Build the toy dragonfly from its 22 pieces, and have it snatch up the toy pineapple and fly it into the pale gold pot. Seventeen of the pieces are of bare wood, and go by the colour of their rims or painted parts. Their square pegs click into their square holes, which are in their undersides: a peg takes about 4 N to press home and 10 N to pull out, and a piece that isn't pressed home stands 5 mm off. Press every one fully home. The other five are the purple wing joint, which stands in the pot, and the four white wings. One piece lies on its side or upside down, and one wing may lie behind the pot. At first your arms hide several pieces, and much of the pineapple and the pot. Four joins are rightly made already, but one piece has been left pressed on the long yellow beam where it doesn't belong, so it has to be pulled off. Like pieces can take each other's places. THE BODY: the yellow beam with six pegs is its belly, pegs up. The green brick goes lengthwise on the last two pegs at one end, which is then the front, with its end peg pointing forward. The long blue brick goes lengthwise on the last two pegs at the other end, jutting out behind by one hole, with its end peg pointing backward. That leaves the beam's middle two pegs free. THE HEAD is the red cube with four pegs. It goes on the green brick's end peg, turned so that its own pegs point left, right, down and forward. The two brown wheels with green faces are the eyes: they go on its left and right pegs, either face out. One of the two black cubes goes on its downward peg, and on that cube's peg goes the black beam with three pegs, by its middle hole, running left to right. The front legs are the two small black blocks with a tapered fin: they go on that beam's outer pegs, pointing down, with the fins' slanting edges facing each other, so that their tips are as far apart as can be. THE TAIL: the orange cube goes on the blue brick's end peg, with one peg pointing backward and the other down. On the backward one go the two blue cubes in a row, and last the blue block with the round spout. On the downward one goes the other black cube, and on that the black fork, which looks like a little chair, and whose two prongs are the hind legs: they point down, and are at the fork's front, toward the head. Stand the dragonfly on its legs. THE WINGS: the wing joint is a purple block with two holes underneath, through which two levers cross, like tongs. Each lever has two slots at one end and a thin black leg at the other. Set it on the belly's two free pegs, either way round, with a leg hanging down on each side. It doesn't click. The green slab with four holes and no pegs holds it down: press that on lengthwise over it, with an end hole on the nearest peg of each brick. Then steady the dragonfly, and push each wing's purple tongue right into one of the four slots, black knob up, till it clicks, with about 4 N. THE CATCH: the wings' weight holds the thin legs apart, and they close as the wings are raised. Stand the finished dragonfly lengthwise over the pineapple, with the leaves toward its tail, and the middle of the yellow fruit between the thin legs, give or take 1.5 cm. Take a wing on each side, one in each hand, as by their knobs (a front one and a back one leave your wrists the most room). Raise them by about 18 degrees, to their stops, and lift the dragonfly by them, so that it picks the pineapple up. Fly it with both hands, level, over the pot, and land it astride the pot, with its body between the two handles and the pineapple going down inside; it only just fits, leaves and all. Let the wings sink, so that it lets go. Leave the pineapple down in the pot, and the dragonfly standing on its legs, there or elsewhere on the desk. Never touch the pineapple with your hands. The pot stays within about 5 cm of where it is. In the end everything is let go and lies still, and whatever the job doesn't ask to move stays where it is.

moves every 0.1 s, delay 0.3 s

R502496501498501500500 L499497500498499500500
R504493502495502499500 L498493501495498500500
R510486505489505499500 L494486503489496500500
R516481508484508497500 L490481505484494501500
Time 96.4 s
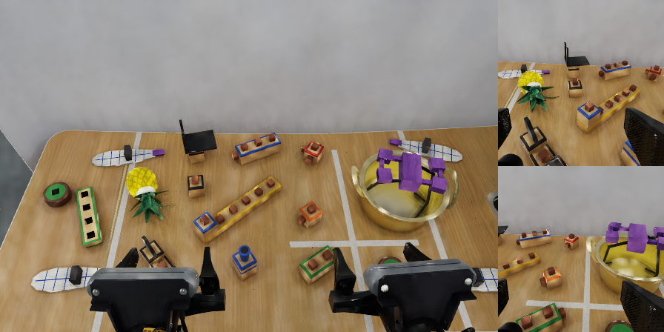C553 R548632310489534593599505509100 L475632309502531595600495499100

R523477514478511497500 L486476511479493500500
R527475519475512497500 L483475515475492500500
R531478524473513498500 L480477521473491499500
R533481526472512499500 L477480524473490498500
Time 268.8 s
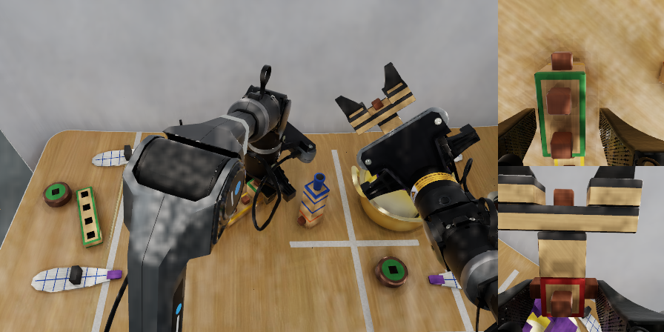C553 R563618353503536593578441520054 L508662355500600501564501423055

L498506500
L498505499499499500463
L499503499499499500463
L500502499499500500478
L500501499499500500488
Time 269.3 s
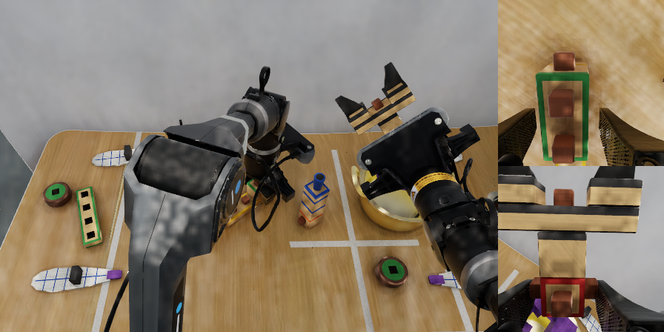C553 R563618353503536593578441520054 L508663355500600501564501423048

L500501499499500500488
L500501499500500500488
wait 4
R502501500499503503490 L500497500
R504501500498505506490 L501493501500499499490
R510504499496511514490 L501487501
R514506498494516520490 L501481501
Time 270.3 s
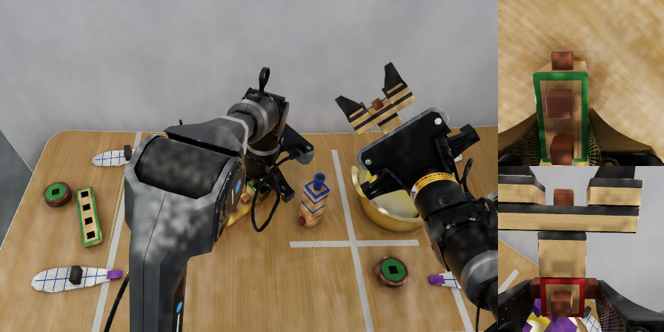C553 R563618353503536593578441520054 L508663355500600501564501423031

R513511495491521528490 L497472504503502502490
R511515493489524533490 L492463507506505506490
R501517490488524538490 L481452514511509513490
R494518489488522539490 L471445519516513519490
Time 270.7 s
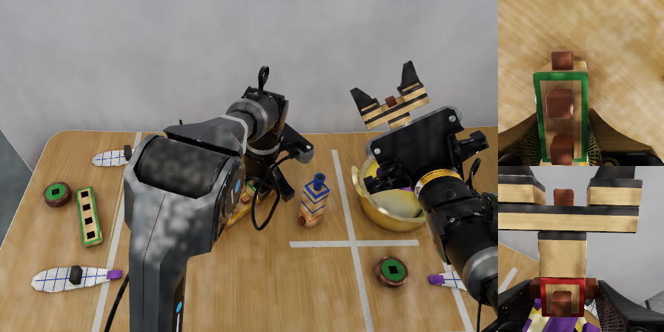C553 R567619352510541591588454511054 L508662355500600499565500424031

R482517488487519541490 L463439529523514523490
R473515489487516542490 L458436537528514525490
R461510489487512543490 L457439544532513519490
R453505490488510543490 L459444549535513513490
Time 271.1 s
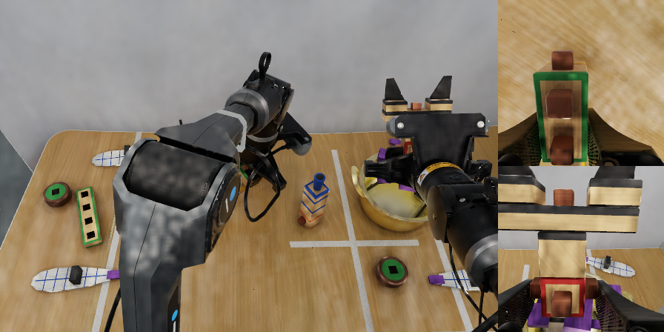C553 R569624349514557581599493488054 L501652359487599510556516419031

R445497490488507544490 L466450549536514505490
R440491491488506545490 L470453546536515500490
R435480491489502546490 L480454537534518497490
R431473490489500546490 L488453529533521496490
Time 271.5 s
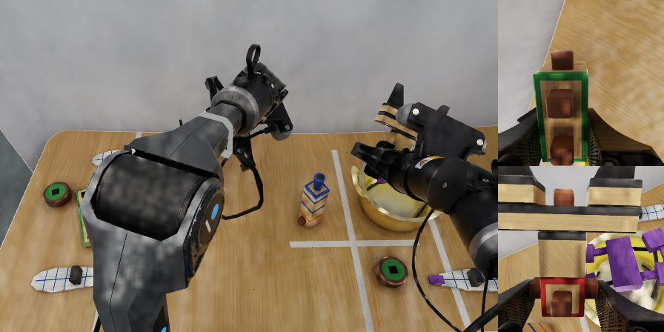C553 R557627346496570571588536470054 L488637372473586542538550422031

R430463489490496546490 L499454517530524495490
R430456488490494546490 L506455507528526494490
R435457488491492543490 L515458494525528493490
R440460489492491541490 L521459485523529493490
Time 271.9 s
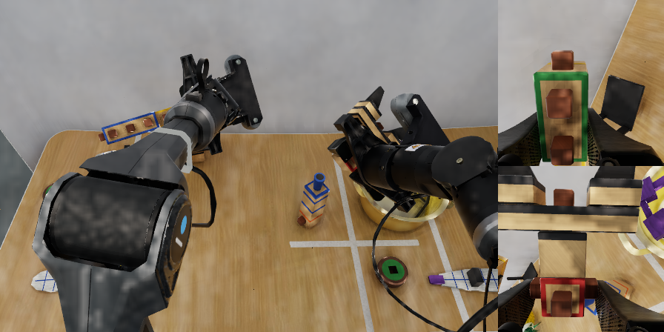C553 R538620343464567564559570460054 L480629382486568572528572436031

R452473493494492532490 L530464471519531491490
R462483497495493524490 L535468461516532490490
R473493499497495514490 L538472452513532489490
R481500500499496508490 L539475446510532488490
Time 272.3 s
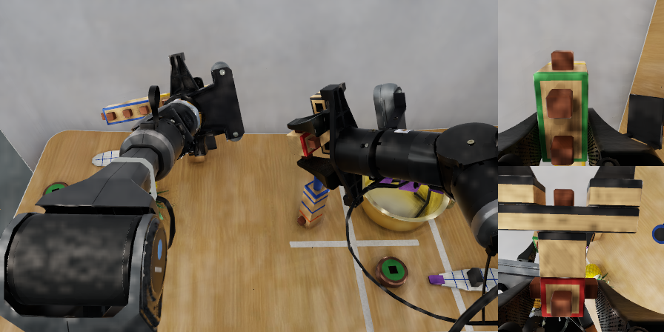C553 R519607341434549557524586454054 L482622380514550585518583448031

R487502499500497504490 L535478450508527490490
R490503500 L530481455506522491490
R493502500 L519483471505514495490
R495501499 L511484483504508497490
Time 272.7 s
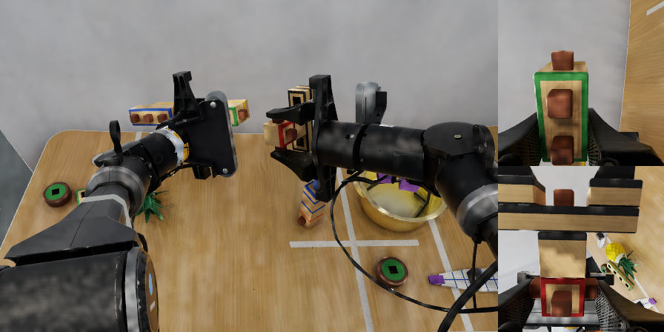C553 R511604342425540553512587452054 L492618365548538579514586451031

R497501498 L506485493504504499490
R497501498 L503486497504502500490
R497501498 L503487499504501500490
R496501498 L502487499504501500490
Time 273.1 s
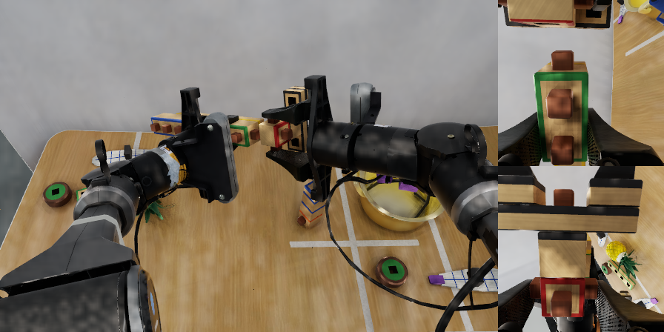C553 R510605343424539552511587452054 L498616355562533571512585450031

R497501498 L502487499504501500490
R498500498 L502487499504501500490
L502489500504501500490
L501492501
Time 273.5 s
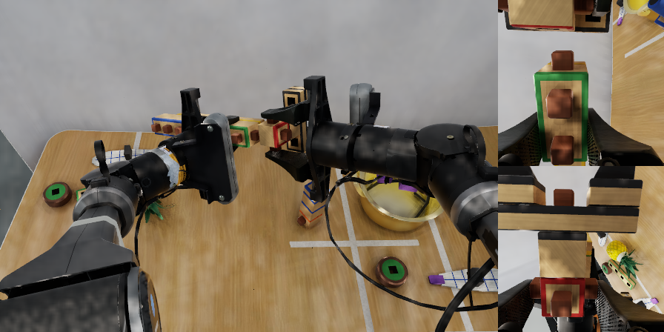C553 R509605342424539552511587452054 L498616355562533571512585450031

L500495501
L500496501
L500498501
L500498501
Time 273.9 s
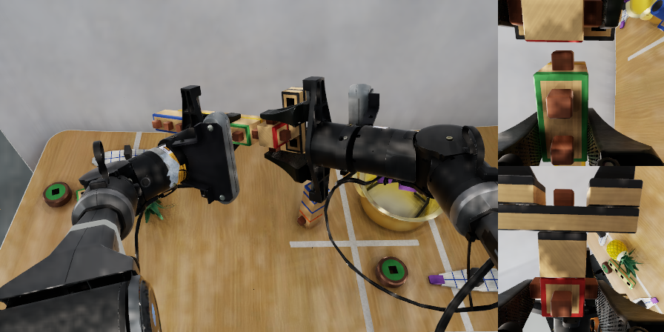C553 R509605342424538552511587452054 L499614354563531571512587451031

hold
hold
hold
hold
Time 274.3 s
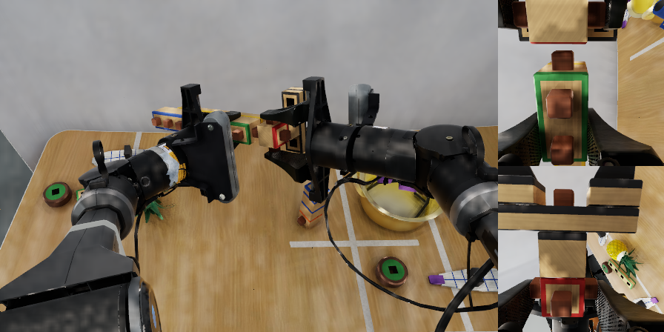C553 R509605342424538552511587452054 L499613354563530571512587453031

R499500500
R498500500
R498501500
R498501501
R498502502
R498502504
R498503505
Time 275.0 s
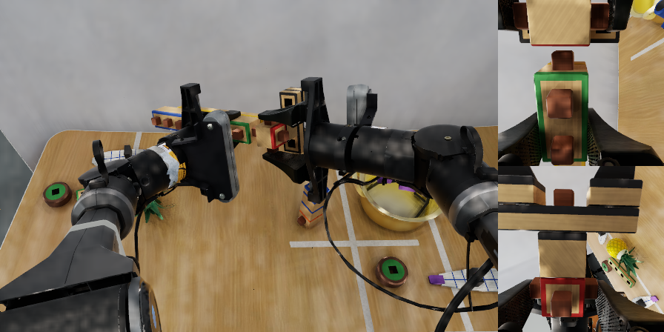C553 R508605342423538551511587452054 L499613354563530572512587453031

R499504506
R499504507
R498504507
R499504507
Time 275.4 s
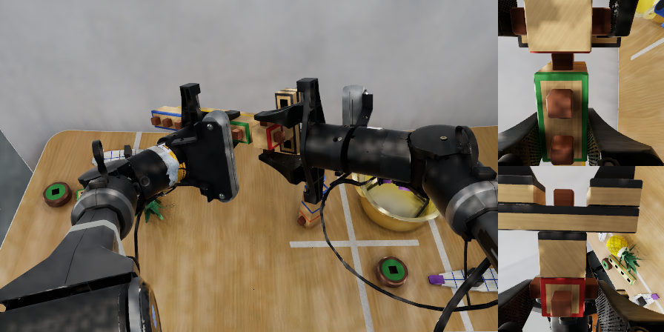C553 R507605342422538551511587452054 L499613355563530572512587453031

R501503506 L502500499
R501503505 L503499499
R501503505 L504499499
R502503505 L503499499
